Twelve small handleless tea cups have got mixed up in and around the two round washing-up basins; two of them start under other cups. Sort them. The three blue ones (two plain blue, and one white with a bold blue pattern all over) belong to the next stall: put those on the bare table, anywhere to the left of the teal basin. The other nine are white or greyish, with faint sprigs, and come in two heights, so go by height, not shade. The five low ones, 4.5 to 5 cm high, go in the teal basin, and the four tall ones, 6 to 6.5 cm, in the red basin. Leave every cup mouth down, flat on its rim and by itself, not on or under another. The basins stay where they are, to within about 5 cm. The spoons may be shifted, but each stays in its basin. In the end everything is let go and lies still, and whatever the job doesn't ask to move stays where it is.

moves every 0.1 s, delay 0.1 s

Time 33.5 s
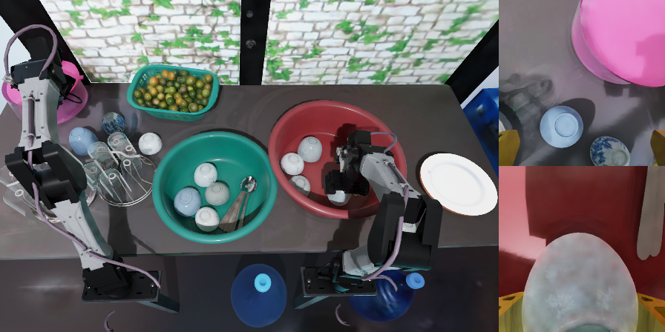C559 R576710351503600510600498498066 L352663402440573534526478594093

R495511502
R496506501
R496503501499500503490
R496502501499500503490
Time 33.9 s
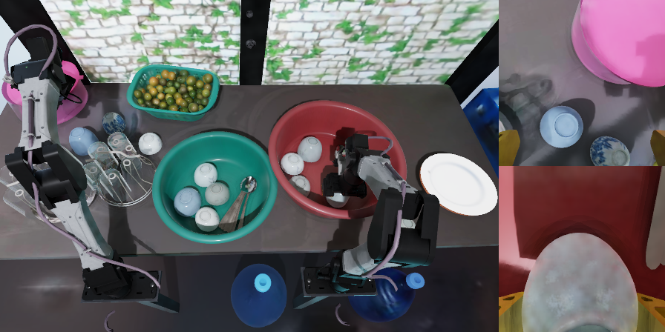C559 R576713351503599510600497498066 L352663402440573534526478594093

R496502501499500503490
R495502501499500503490
R496501501
R497500501
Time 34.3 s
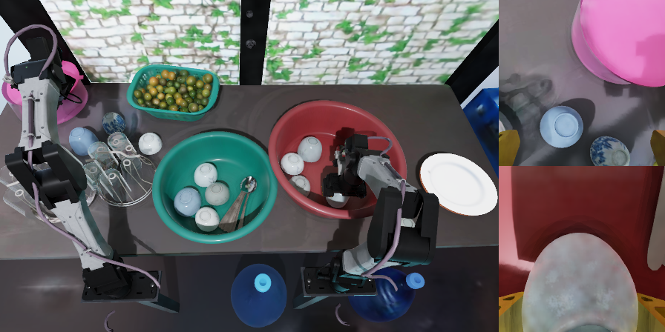C559 R576713351502600509600498498066 L352663402440573534526478594093

R498499501
R498499501
R499499501
hold
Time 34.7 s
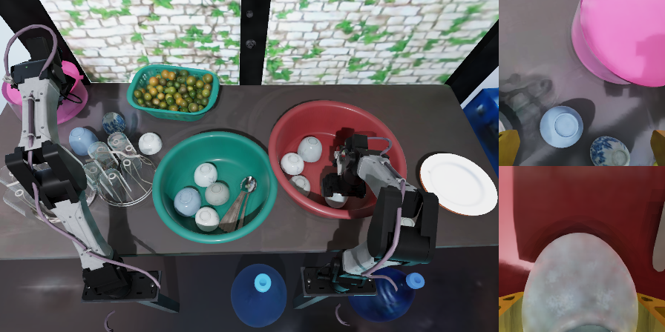C559 R575714351501600509600499498066 L352663402440573534526478594093

hold
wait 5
R501502500500499500514
R501505498
R500505498499499500513
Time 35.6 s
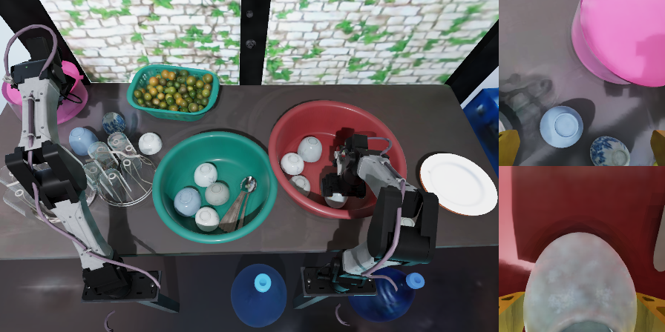C559 R575714351501600510600500498078 L352663402440573534526478594093

R499505497
R499505496
R500504497
R500504496
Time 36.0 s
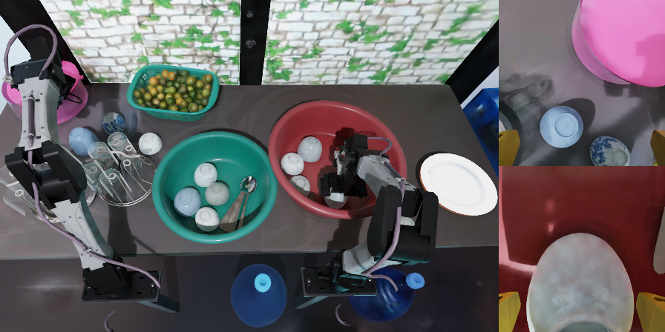C559 R575714351501600509600500498080 L352663402440573534526478594093

R500503497
R500503497
R500483502502499499500
R500464507505499499500
R496441509507498499500
R492423514510496498500
R475419511509495498500
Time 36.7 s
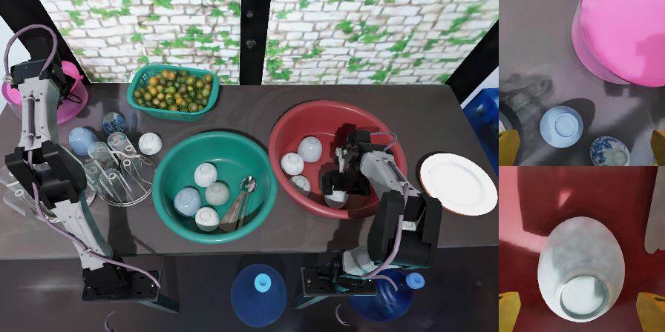C559 R574702350500600507600500500080 L352663402440573534526478594093

R462423507507495498500
R446438506504499498505
R438451506502504499505
R430466505500511499500
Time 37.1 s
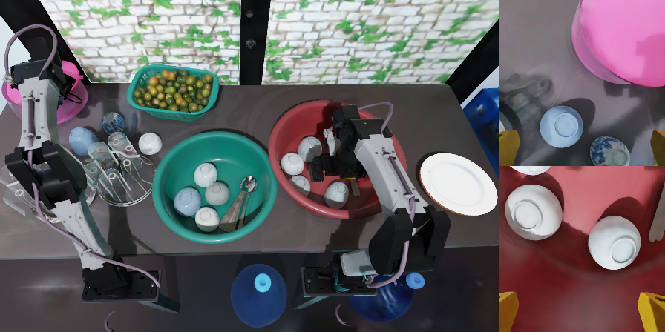C559 R555681351499600508599500512085 L352663402440573534526478594093

R427474503499518500500
R422480501499525502500
R418484500499531504500
R417492498499534504500
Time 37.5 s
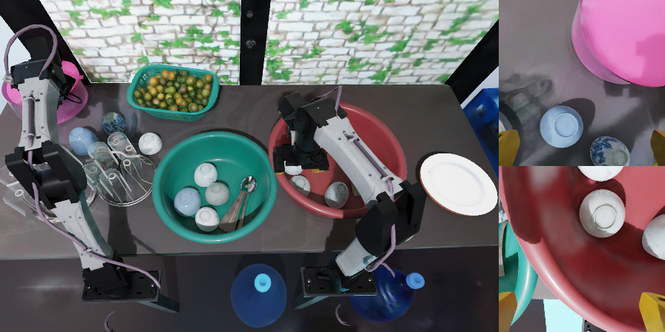C559 R528675351500600503600500500085 L352663402440573534526478594093

R416498496498536505500
R416510497497534503500
R415519500497532502500
R418528500498524502500
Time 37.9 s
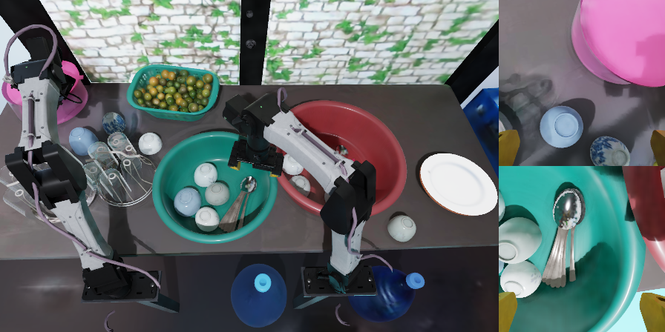C559 R499680351497600500597503474085 L352663402440573534526478594093

R421531499500516503500
R442533495499509500500
R460536493499504498500
R483525500501502498500
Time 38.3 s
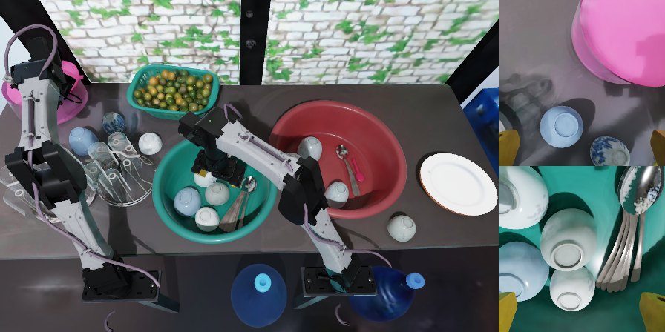C559 R478694349500600496594499466085 L352663402440573534526478594093

R495511508503502500500
R501500508504502500500
R503499505503502499500
R503497504503501499500
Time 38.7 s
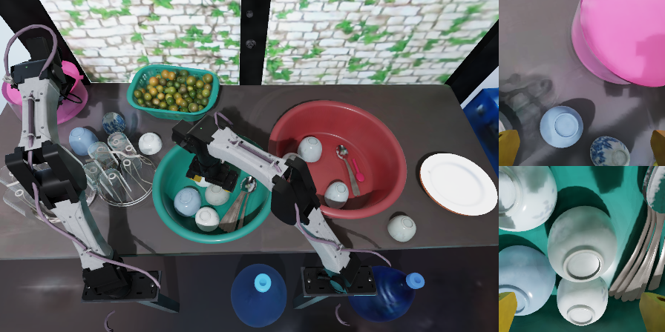C559 R476698350499600496594500466085 L352663402440573534526478594093

R503497504503501499500
R503497504503501499500
R503497504503501499500
R503497503
R502496503
R501495502
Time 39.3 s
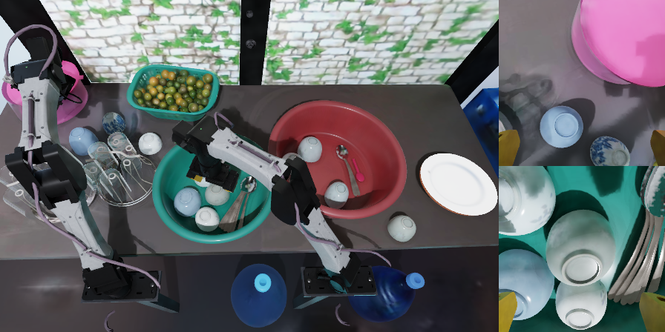C559 R476698350501600498594499466085 L352663402440573534526478594093

R500495501
R500495500
R500495500
R500495500
